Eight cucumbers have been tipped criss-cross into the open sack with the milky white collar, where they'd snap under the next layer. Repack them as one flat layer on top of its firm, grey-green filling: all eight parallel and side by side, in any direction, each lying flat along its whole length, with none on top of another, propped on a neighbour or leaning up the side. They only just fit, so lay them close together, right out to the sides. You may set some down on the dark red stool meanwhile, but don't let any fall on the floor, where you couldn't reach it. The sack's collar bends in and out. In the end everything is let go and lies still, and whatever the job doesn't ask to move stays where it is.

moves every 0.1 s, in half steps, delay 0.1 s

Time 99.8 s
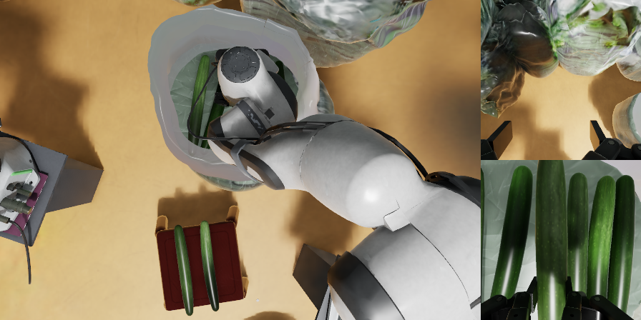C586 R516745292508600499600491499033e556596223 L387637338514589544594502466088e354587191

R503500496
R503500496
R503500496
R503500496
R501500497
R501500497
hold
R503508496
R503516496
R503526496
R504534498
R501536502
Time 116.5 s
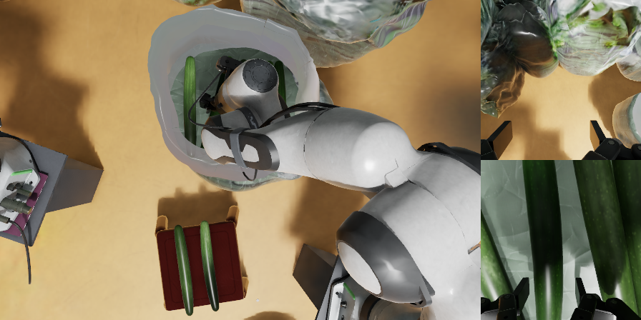C586 R499756288479598496594520473057e561605232 L387637338514589544594502466088e354587191

R493502519507502501500
R495502518507502501500
R496502515507502501500
R496504511504502500460
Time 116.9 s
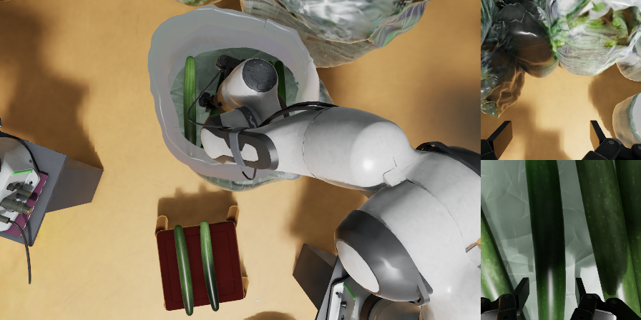C586 R499756290478598497594521473057e560606232 L387637338514589544594502466088e354587191

R497504508502500499460
R498504505502500499460
R499502503502500499460
R501500502500500500464
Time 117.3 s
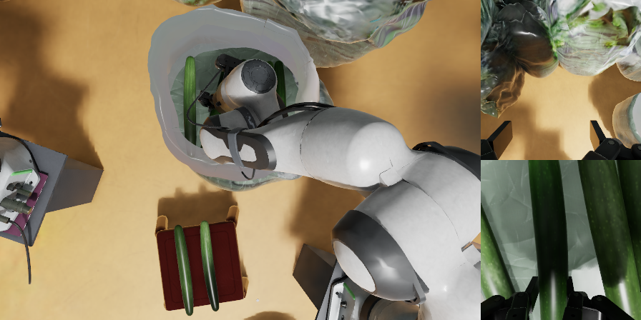C586 R498757291478598499594521473034e560606232 L387637338514589544594502466088e354587191

R500500500500500500468
R500500500500500500468
R500500500500500500468
hold
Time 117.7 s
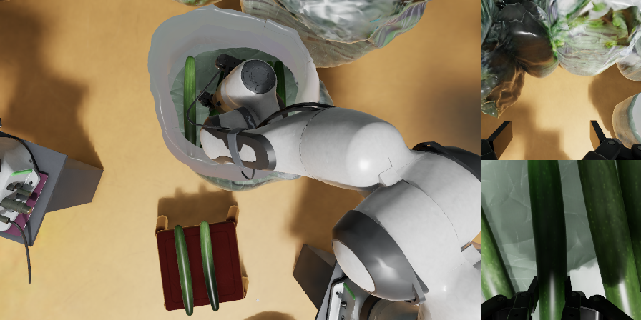C586 R498757291478598499594521473032e560606232 L387637338514589544594502466088e354587191

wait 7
R500492500
R500484500
R500474500
R500466500
R493464499501492502490
R485464496501488502490
R477468493499482503490
R473470489497478504490
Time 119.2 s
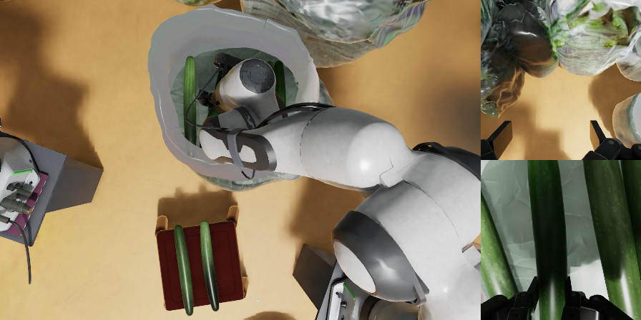C586 R497756291478598500594521475032e560606232 L387637338514589544594502466088e354587191

R472474487497476504490
R474478486496474502490
R474482488495474503490
R474484488495474503490
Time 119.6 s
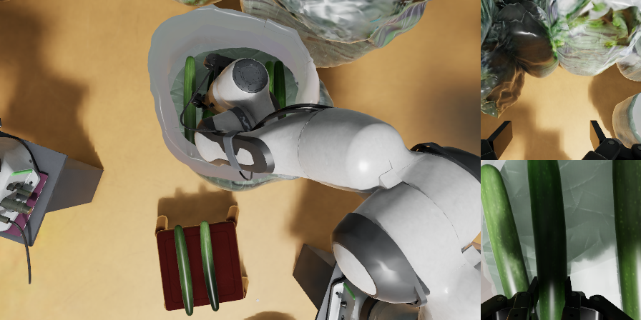C586 R493754290477597499596522484032e559606232 L387637338514589544594502466088e354587191

R473486490495474504490
R472488491495474504490
R479496492495480504490
R486502493495486503490
